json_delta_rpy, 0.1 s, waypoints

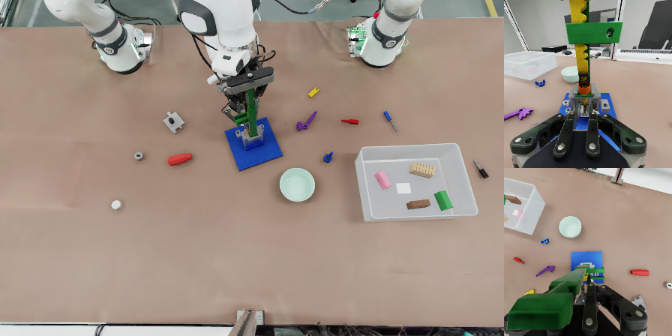R 381 11 245, 24 9 -97, 35 -94 0, 18. L 362 3 69, 83 34 -45, 38 -93 0, 19. Camera 871 50 1022, -35 -4 -94, 0 100 -4

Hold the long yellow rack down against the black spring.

{"right": {"position": {"x": -0.3, "y": -0.6, "z": -0.5}, "rotation": {"roll": -0.2, "pitch": 0.2, "yaw": 0.4}, "grip": 0.00}, "left": {"position": {"x": -0.6, "y": 0.6, "z": -0.9}, "rotation": {"roll": 0.0, "pitch": -0.1, "yaw": -0.3}, "grip": 0.00}}
